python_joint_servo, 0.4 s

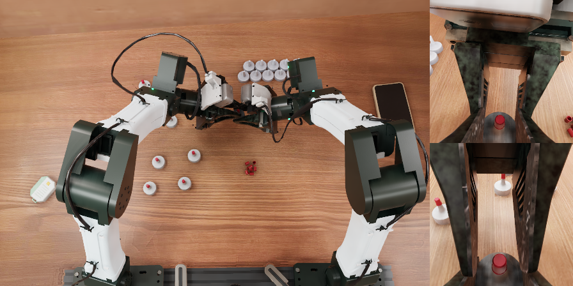R joints 11 117 69 -17 -58 -62, 383 -32 79, 7 88 -47, 100 -7 1, 32. L joints -17 120 72 -9 62 51, 383 -23 108, 0 -91 -41, -100 -1 2, 26. Camera 27 9 911, 32 2 -95, -1 -100 -3
right.servo_j([0.199, 2.051, 1.200, -0.296, -1.007, -1.089])
right.gripper.move(0.032)
left.servo_j([-0.300, 2.091, 1.261, -0.161, 1.086, 0.890])
left.gripper.move(0.026)

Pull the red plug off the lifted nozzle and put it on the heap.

right.gripper.move(0.020)
left.servo_j([-0.298, 2.090, 1.269, -0.176, 1.085, 0.892])
left.gripper.move(0.000)
